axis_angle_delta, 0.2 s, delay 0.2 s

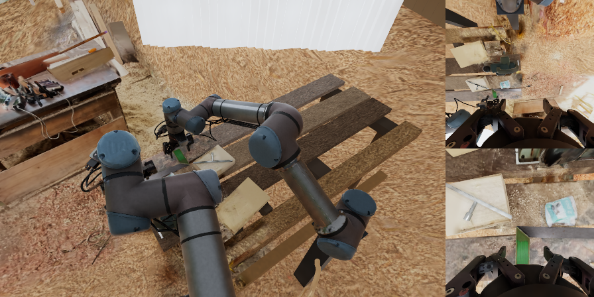R 695 87 54, 0 0 -100, 4 100 0, 88. L 371 362 406, 44 0 -90, 3 100 1, 88. Camera -153 377 1056, 56 -36 -74, -54 -84 0

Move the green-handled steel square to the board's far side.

right position: 0.1 0.2 -0.3; rotation: -0.08 -0.01 -1.00 0.8; gripper: 8.7
